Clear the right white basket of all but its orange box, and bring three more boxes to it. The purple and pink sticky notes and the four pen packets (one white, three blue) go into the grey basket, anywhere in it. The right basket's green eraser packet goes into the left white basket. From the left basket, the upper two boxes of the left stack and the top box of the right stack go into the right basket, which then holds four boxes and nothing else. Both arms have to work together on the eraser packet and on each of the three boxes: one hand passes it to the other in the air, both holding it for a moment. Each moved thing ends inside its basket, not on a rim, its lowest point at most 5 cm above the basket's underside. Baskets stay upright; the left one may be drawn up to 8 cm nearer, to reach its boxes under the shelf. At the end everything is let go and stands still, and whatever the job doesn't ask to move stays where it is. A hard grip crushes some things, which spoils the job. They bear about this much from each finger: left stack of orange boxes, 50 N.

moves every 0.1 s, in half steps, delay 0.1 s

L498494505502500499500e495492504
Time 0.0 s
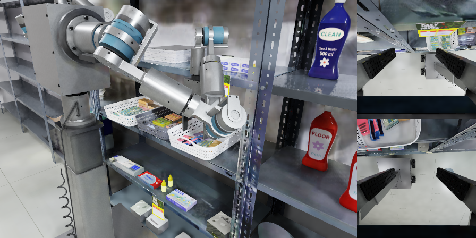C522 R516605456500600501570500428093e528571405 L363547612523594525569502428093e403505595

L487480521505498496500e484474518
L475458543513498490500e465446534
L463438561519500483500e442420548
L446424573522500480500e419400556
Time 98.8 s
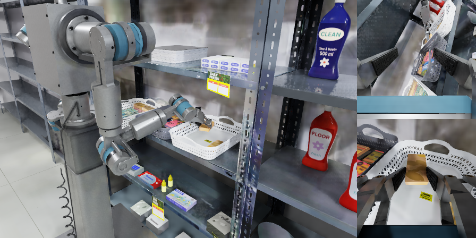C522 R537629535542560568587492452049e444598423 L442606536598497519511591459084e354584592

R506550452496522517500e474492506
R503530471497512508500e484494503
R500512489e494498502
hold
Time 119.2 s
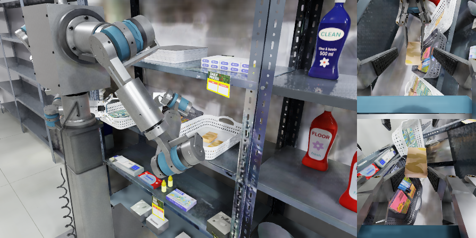C522 R460604544468540586500409542052e491594393 L442604536596506527505592461084e343589587

R558480539496532526500e455518528
R571478540496536528500e449518533
R582482535496542532500e442518533
R590488529496546536500e438516533
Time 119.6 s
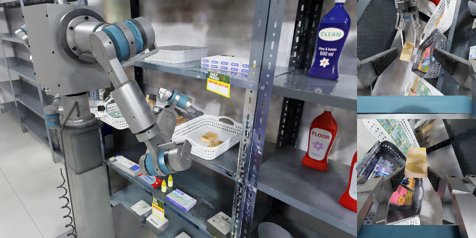C522 R474599552483538591529413541052e481598399 L442604536596506527505592461084e343589587

R599496519496550541500e434512534
R608506509496552543500e430510534
R611518496497554545500e428506535
R610528482496556547500e428502535
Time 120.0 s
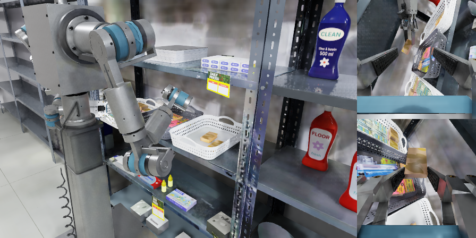C522 R496599555507538592567430525052e468600406 L442604536596506527505592461084e343589587

R606542468497556549500e430498534
R601554455497556549500e431494531
R591564444496556547500e433492531
R579570436497554545500e436488529
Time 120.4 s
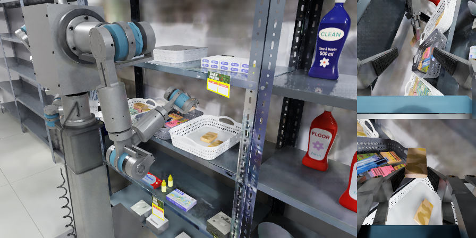C522 R519609548528547584591460492052e454600413 L442604536596506527505592461084e343589587

R564574430497552540500e441486525
R550576427497548538500e447486524
R538572430497542534500e455486523
R527564436496536528500e463486520
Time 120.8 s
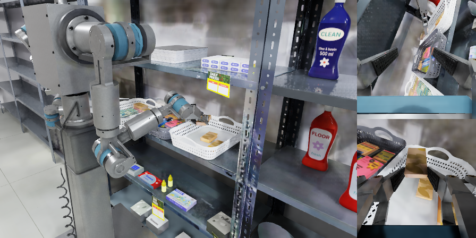C522 R532624533542559570590487458052e442598419 L442604536596506527505592461084e343589587

R517552447497528523500e470488517
R509538459498522516500e479492511
R505524476499514509500e487494505
R501510491e495498504
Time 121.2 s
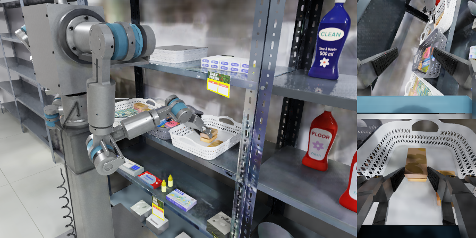C522 R536634523545566560581498441052e436596421 L442604536596506527505592461084e343589587

hold
hold
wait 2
R500500500500500500529
R500500500500500500529
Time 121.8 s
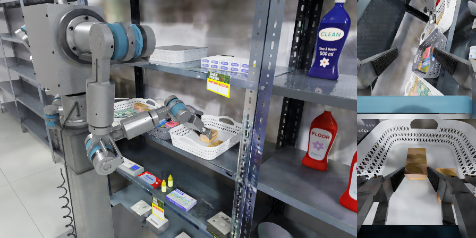C522 R536635522545567559580499441055e436595421 L442604536596506527505592461084e343589587

R500500500500500500521e527512478
R500500500500500500505e533514471
R501482497
R500462500
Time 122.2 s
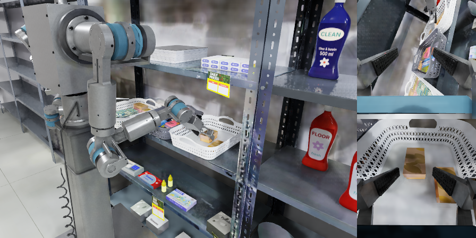C522 R536634521545567559580499440079e439597419 L442604536596506527505592461084e343589587

R501442502
R500430500e547512508
R501436502e554514503
R502450499
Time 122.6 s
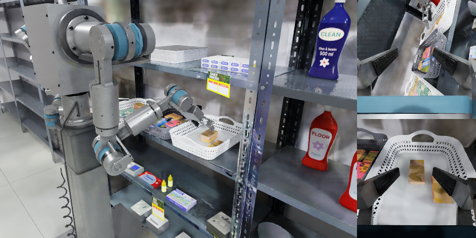C522 R536622522545567560580500440079e442597422 L442604536596506527505592461084e343589587

R500474500
R500492500
hold
hold
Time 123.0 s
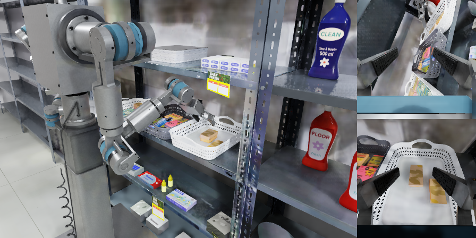C522 R536617522545566560580499441079e445598424 L442604536596506527505592461084e343589587

L507498517497496499500e504500500
L524498562492482497500e513498499
L542496619486462493500e525496498
L546490670481446486500e535494496
L535484707476436480500e540490498
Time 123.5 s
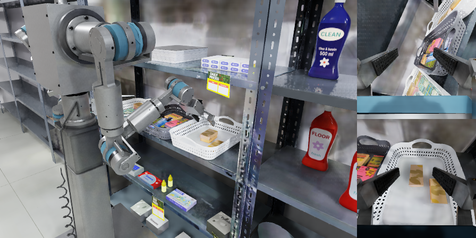C522 R536617522545566560580500440079e446598423 L448603555589505545517588456084e346588587

L512480723470426476500e544488501
L480480721469422472500e545488498
L454484700470424469500e540486498
L436492666470428471500e538488497
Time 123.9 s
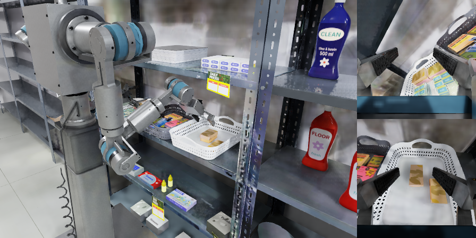C522 R536617522545566560580500440079e446598423 L448600601554505584557571459084e355585587

L430502623474438474500e533490495
L441506581481452480500e524492496
L462506544489472489500e516494497
L487502514497490497500e506498500
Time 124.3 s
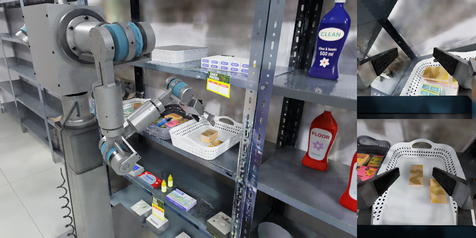C522 R536617522545566560580500440079e446598423 L435600625518514597581553477084e361583587

hold
hold
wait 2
L502500504498498496500e506500498
L509504511496490491500e520496491
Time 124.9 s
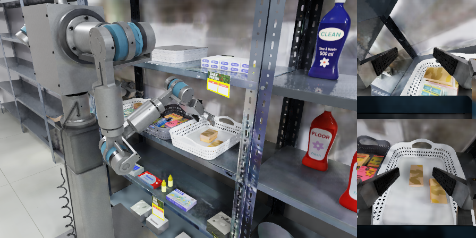C522 R536617522545566560580500440079e446598423 L434600626515515598583552479084e363583586

L517510521492480482500e541490483
L524514525487474475500e555484477
L524520527485468469500e564480471
L520528522481460465500e571474463
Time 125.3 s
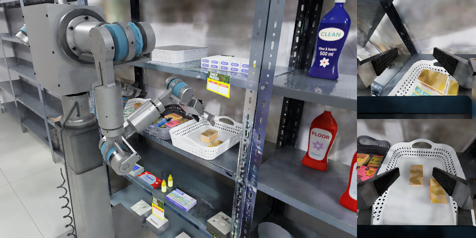C522 R536617522545566560580500440079e446598423 L437603630502520598592538491084e371581582

L513536510478456464500e573470458
L507542495479456465500e570466455
L502544480480456467500e566464455
L498544468479458472500e557464456
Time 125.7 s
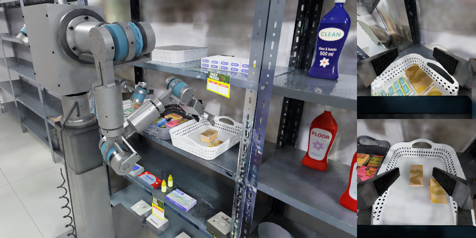C522 R536617522545566560580500440079e446598423 L439611632478537590597512519084e385574574

L496540460483466479500e546470461
L495532463487474486500e532476469
L498520475492484491500e520486481
L500508489497494497500e508494492
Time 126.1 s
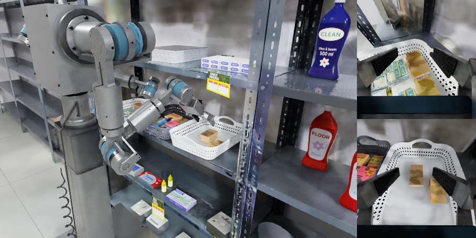C522 R536617522545566560580500440079e446598423 L437618625464550579591501540084e393569567

hold
hold
hold
hold
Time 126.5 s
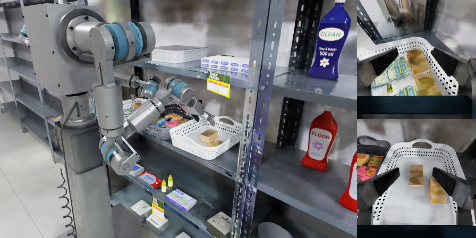C522 R536617522545566560580500440079e446598423 L437619624463551578591501542084e394568567

L504524505492500497500e493504509
L510570509478502490500e484510524
L509578507476502489500e479512528
L504538505489500494500e489506515
L501508502
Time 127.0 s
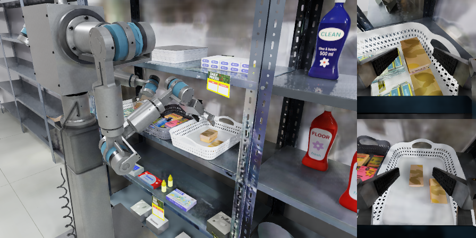C522 R536617522545566560580500440079e446598423 L439629626468562572591501541084e392569570

hold
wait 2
L500500500500500500492
L500500500500500500492
L500502500500500500485
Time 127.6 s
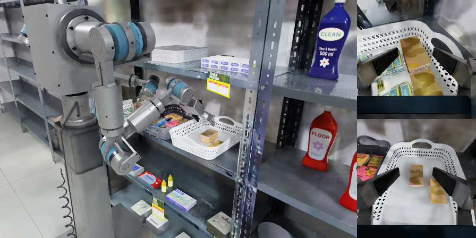C522 R536617522545566560580500440079e446598423 L439630626468562571591501541080e392569570

L500500500500500500485
L500500500500500500485
L500500500500500500485
L498500501500500500485
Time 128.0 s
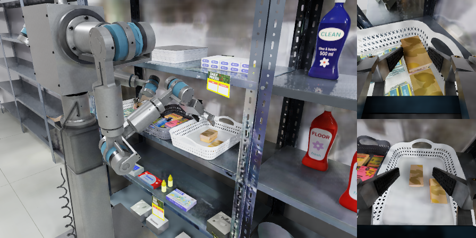C522 R536617522545566560580500440079e446598423 L439630626468562571591500541060e392569570

L499500498500500500485
L500500500500500500485
L500500500500500500492
L500500500500500500492
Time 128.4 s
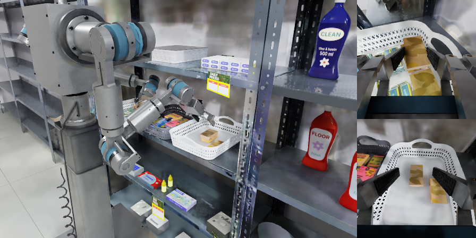C522 R536617522545566560580500440079e446598423 L439630626468562571591500541053e392569570

L500500500500500500492
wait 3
L502468504509508505490e494506500
L502408506529522512490e481518501
L500396500533522510490e479522502
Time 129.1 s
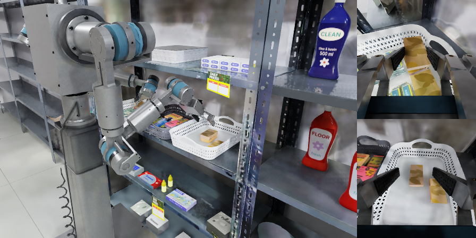C522 R536617522545566560580500440079e446598423 L440625626470558576593501536053e391570570

L497448497515510505490e487512501
L497488499
hold
hold
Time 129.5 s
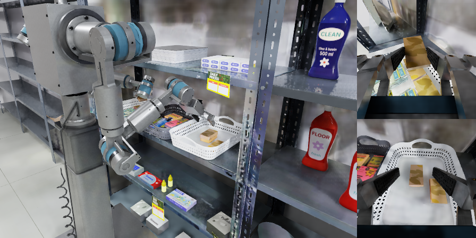C522 R536617522545566560580500440079e446598423 L440615626474548584596500529053e389573570

hold
L503498503503502501490e498502501
L513494510506510504490e493506505
L524488516508522508490e483510511
L536482519511532511490e475516517
L548476517518540516490e469520520
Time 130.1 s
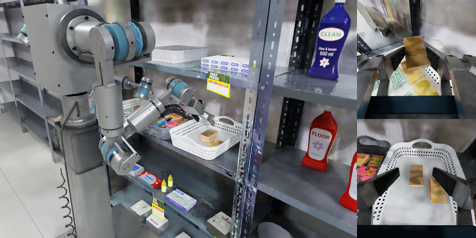C522 R536617522545566560580500440079e446598423 L443613628482544588598504518053e386574572

L557472506520548522490e464522522
L566472492524556527490e454524526
L568474471528560530490e448526526
L565480444532564534490e444526526
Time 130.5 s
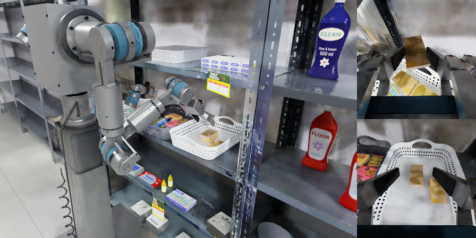C522 R536617522545566560580500440079e446598423 L457607628511528595596522483053e378579577

L559486419535566537490e437526526
L548496393536566539490e435524525
L535504368536566539490e432522524
L516512348538566538490e429520523
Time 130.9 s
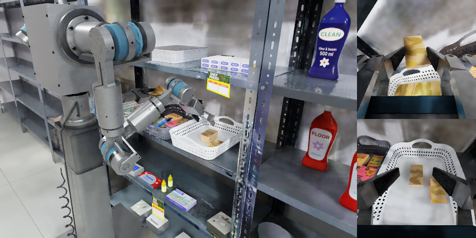C522 R536617522545566560580500440079e446598423 L469604608551513585567555451053e365584582

L496516337538564534490e429516521
L478516334537562530490e430514519
L462514338532556525490e432510518
L451510347528550521490e438508513
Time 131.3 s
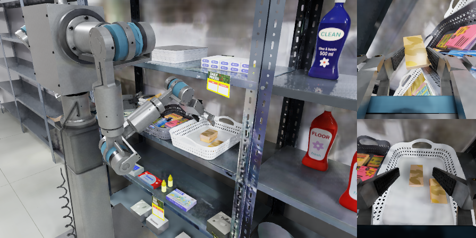C522 R536617522545566560580500440079e446598423 L468607573582510556525582449053e351587586

L446506362525544518490e444504511
L447500384521538513490e452502509
L452496407517530508490e460500508
L461496434512520503490e472500505
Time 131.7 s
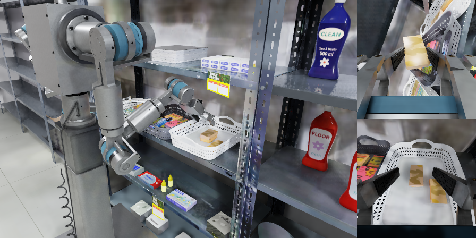C522 R536617522545566560580500440079e446598423 L457608546594512530500592461053e340588588

L476498463505512502490e484500503
L492498486e493500503
hold
hold
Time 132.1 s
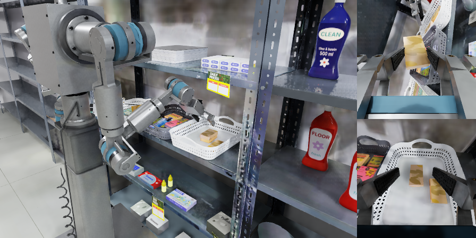C522 R536617522545566560580500440079e446598423 L453608538596513523496593465053e337588589

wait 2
R499498503500498500500e504500500
R496494510498492496500e508502499
R489488520499486492500e513504495
R483482527499478487500e515504489
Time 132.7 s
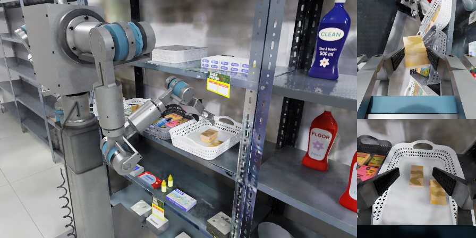C522 R535616523544566561582498443079e448598423 L453608538596513523496593465053e337588589

R477478533499472483500e520506485
R470474541500468480500e527506482
R462472544499462477500e533506480
R456470545497458473500e536506478
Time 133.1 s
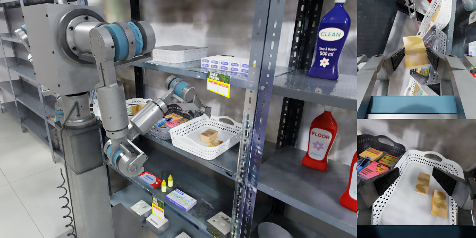C522 R529611531538561570592485463079e452599420 L453608538596513523496594465053e337588589

R447470544498454470500e537506476
R440470543499452468500e540504472
R433474537500450465500e543504469
R429476532500448465500e547502467
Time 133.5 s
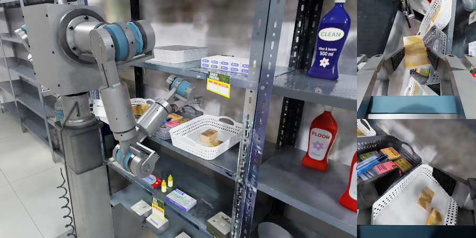C522 R517604541525554580593462497079e461600415 L453608538596513523496594465053e337588589

R426482525500448465500e550500468
R421484518502448464500e548498465
R420488510504450464500e547496463
R420492501505450465500e549492462
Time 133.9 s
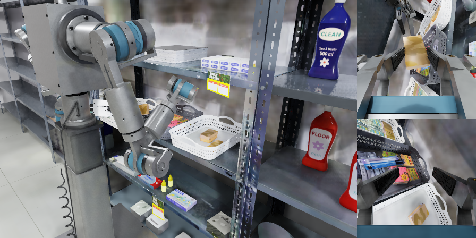C522 R500600546506549587573439529079e471600408 L453608538596513523496594465053e337588589

R422496494506452467500e548490465
R427498487506454469500e548488465
R431502481507456471500e546486465
R436502477508458473500e544486466
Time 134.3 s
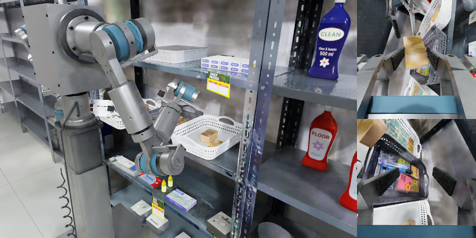C522 R484599545487546588541422547079e480598400 L453608538596513523496594465053e337588589

R443504472507462475500e541484469
R449504472508466477500e538484471
R457504470509468479500e535482470
R463504470508472483500e532482473
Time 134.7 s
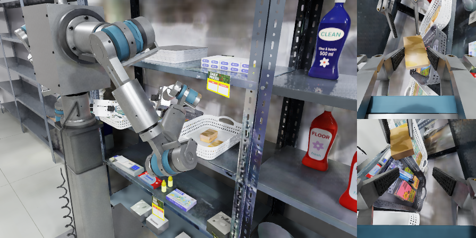C522 R471600539471545585511414549079e489595394 L453608538596513523496594465053e337588589

R469502472507476486500e527484476
R474502474506478489500e524486479
R481502480507482491500e521486483
R487502484506488493500e515490485
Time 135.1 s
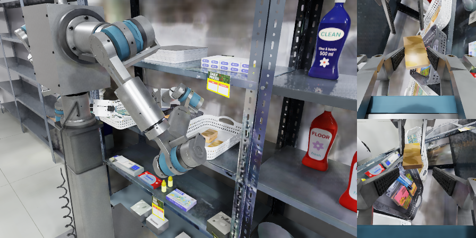C522 R465600533461544581493411545079e494592389 L453608538596513523496594465053e337588589

R490502487502492495500e511492489
R494500492e507496495
Re501498497
hold
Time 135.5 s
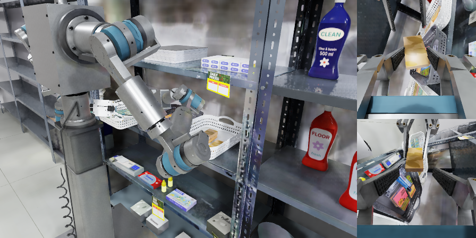C522 R463601531458544580488410543079e496591388 L453608538596513523496593465053e337588589

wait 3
R488512512e492506508
R465530534e481516521
R457530538503502501500e480516524
R475514519e489508509
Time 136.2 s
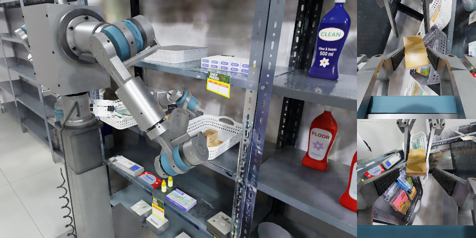C522 R459604535458543580488410543079e495592390 L453608538596513523496593465053e337588589

R495504504
hold
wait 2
R500500500500500500494
R500500500499500498494
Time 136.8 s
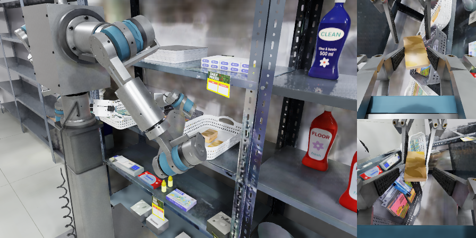C522 R456605537458542580489410542079e493593391 L453608538596513523496593465053e337588589

R500500500500500500487
R500500500500500500487
R498498501500500500487
R500500500500500500487
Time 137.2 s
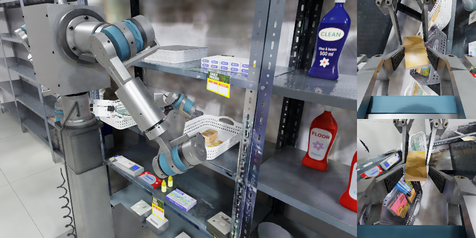C522 R457605537458543580489410542061e493593391 L453608538596513523496593465053e337588589

R500500500500500500487
R500500500500500500487
R500500500500500500487
R500500500500500500494
